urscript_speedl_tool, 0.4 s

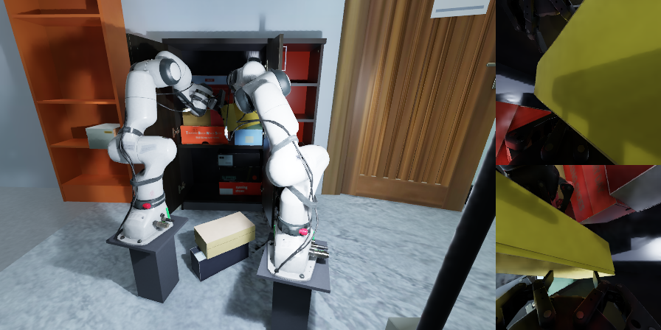R 7 131 1567, -9 73 68, 25 -65 72, 80. L -107 190 1595, 73 50 47, -8 75 -66, 1. Camera 921, 0 33 94, 100 -1 0

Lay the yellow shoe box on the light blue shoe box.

speedl(in_tool([-0.020, 0.005, 0.028, 0.00, 0.00, 0.00]), a=5) # right
rq_move(27) # right
speedl(in_tool([-0.003, -0.008, 0.012, 0.00, 0.00, 0.00]), a=5) # left
rq_move(255) # left
